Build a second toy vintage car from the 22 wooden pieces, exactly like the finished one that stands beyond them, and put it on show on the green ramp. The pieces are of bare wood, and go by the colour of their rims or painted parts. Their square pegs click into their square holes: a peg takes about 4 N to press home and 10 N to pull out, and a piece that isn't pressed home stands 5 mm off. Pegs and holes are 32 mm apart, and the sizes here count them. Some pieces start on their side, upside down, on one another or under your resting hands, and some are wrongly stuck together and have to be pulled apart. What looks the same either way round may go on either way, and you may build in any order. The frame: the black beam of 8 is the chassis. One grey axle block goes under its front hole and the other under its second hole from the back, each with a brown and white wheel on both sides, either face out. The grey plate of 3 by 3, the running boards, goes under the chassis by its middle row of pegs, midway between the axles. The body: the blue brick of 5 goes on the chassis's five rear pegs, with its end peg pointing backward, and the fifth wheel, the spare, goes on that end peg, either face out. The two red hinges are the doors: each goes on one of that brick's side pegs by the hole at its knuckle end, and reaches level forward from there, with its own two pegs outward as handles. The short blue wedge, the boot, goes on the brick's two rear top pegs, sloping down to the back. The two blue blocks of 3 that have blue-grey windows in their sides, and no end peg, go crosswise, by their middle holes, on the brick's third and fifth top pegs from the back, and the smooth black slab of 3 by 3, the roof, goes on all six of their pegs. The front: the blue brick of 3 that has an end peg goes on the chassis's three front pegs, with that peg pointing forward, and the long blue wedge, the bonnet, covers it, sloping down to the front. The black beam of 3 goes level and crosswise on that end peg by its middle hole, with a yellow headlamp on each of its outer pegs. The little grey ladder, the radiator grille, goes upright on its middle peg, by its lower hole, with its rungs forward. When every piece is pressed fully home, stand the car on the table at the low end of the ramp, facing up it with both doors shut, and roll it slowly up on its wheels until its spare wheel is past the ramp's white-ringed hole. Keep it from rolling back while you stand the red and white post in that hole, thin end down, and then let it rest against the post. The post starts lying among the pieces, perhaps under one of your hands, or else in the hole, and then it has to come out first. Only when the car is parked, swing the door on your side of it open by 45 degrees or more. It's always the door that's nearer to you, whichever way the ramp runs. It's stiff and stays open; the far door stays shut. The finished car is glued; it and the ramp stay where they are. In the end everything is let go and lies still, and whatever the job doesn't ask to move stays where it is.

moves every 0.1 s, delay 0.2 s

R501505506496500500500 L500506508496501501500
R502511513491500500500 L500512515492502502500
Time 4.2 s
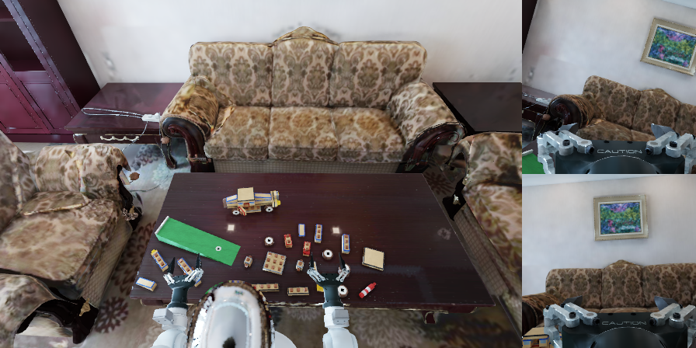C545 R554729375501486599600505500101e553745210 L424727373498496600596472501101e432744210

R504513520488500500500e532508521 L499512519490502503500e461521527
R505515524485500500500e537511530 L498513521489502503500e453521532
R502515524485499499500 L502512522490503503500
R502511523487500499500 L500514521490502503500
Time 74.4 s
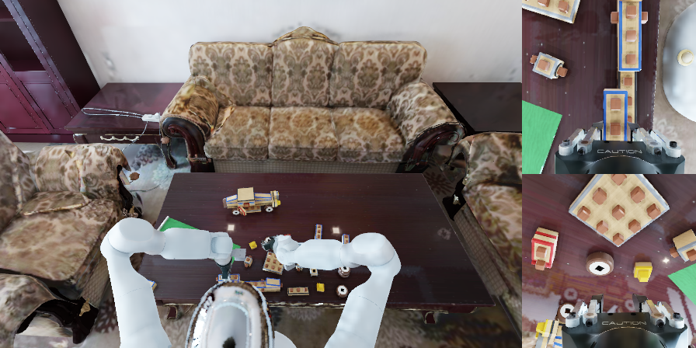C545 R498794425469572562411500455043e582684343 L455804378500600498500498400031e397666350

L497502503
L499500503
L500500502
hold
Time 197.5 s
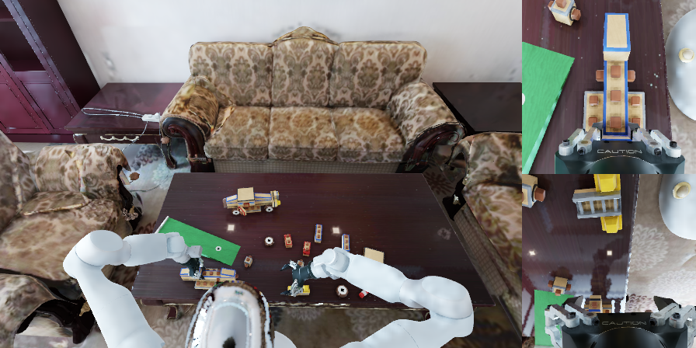C545 R511785367429571504495500400100e615684306 L426808385528596499495500400031e378665338

hold
R513499497 L503489500
R526498494 L505478501
R545496492 L526476505500503500490
R556494489 L545479506499505501490
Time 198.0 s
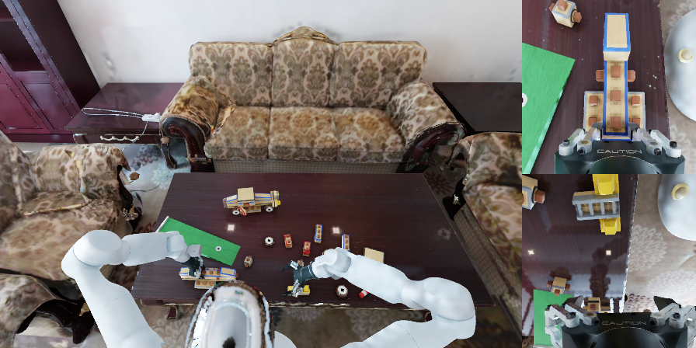C545 R514785366429571503495500400100e616683303 L426805386527596499495500400031e379663338

R556495491 L561480508500507500490
R548496492 L561482511501507500490e525501518
R541496493 L560490510500507500490e527508520
R539496494 L563495511500507500490
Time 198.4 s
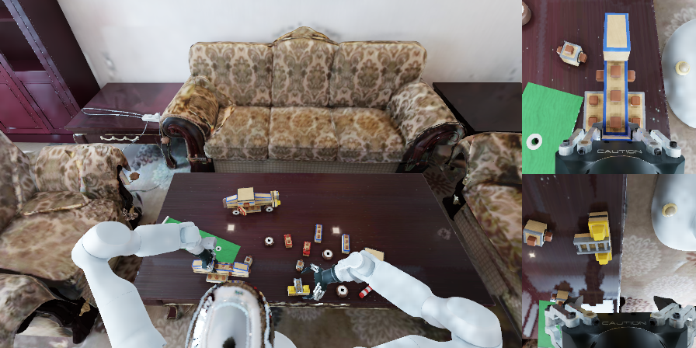C545 R534783361429571503495499400100e621681290 L444796388526596496488500401031e387659342

R536497494 L563498512500507500490
R535497495 L563499512500507500490
R530498495e502504483 L561501513500507500490e539520519
R526498496e502504486 L562500513501507500490e538524517
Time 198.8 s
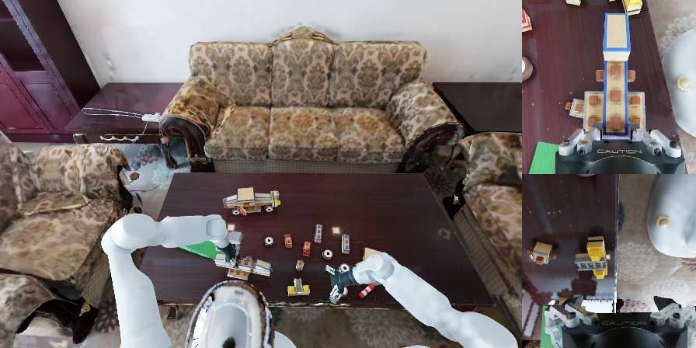C545 R549781358429570503495500400100e622681281 L470795392525597493478499402031e401662351

R514499498 L563500514501506499490
R505500500 L564499513500506499490
L556499513500505500490
L549499513501504500490e534527506
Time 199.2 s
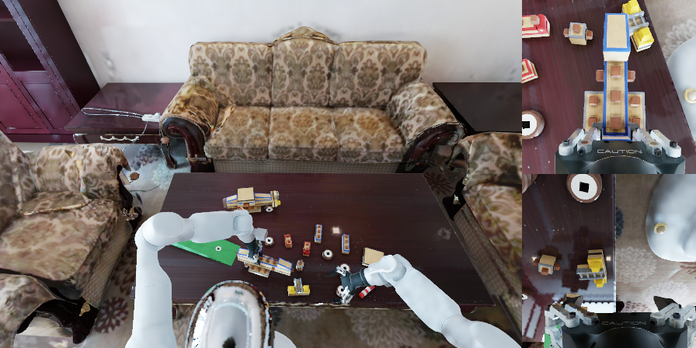C545 R558780357429571504494500400100e623681276 L495795396524597490468498405031e418670358

L533505510501503500490e519529503
L522510506
L509512504
L504512503
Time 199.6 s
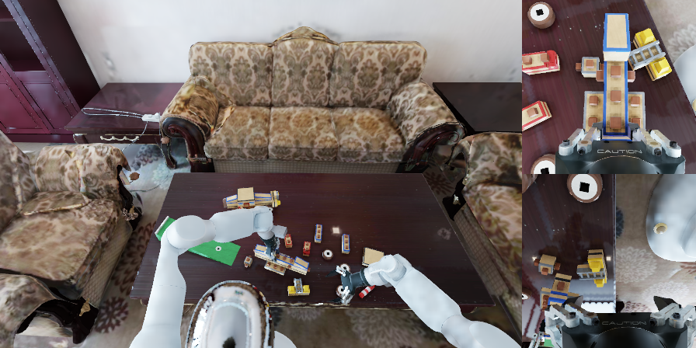C545 R558780357429571504494500400100e623681276 L512797399523597489462498407031e432679360

L501508501e497514500
L501503500e495510500
L503499500
hold
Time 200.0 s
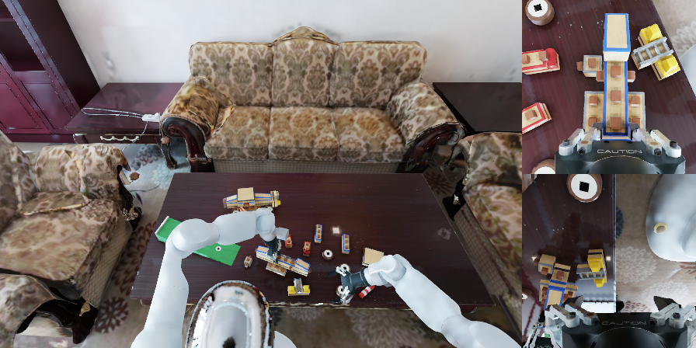C545 R558780357429571504495500400100e623681276 L513801400522597489462498408031e434684360

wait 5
L503500506500501499490
L505499512
L504499511
L504499510501500499490e500512499
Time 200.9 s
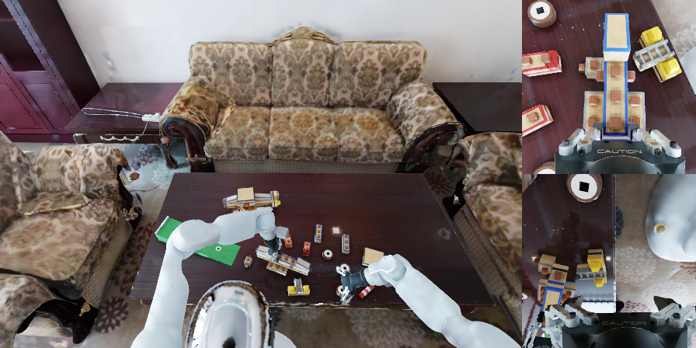C545 R558780357429571504495500400100e623681276 L514801401523597488462498408031e434686360

L504500508e498514499
L504499508
L502499510500499499490
L503499506
